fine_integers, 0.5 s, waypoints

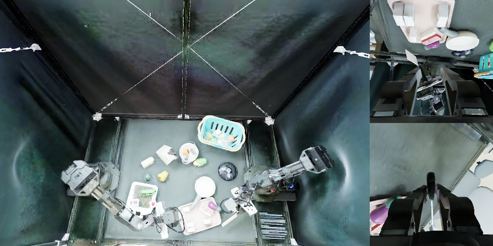R -157 -306 93, -48 9 -87, -79 -48 39, 10. L -185 12 172, 20 -77 -61, 96 27 -2, 30. Camera -206 -1 1244, 44 -1 -90, 2 -100 2
-15736,-30618,9327,24580,-14986,-7064,1029,-18516,1177,17192,13926,18648,-7150,3030

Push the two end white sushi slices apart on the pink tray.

-15444,-33393,6264,22968,-11969,-7412,0,-17603,5164,17489,14062,18680,-6889,3019
